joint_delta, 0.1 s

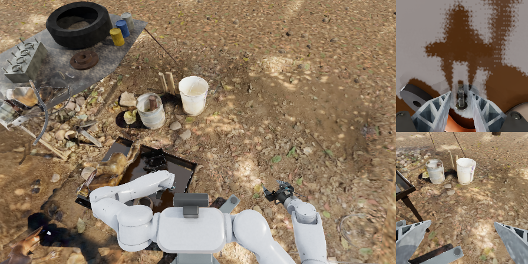R joints 5 50 -32 -120 50 7 33, 247 -406 247, 75 28 -60, 36 -93 1, 82. L joints 54 -41 -8 -103 39 52 -73, 275 233 15, 4 27 -96, -99 17 0, 23. Camera -89 -24 1336, 52 1 -86, 1 -100 0

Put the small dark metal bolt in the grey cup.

L504497498506497496506499
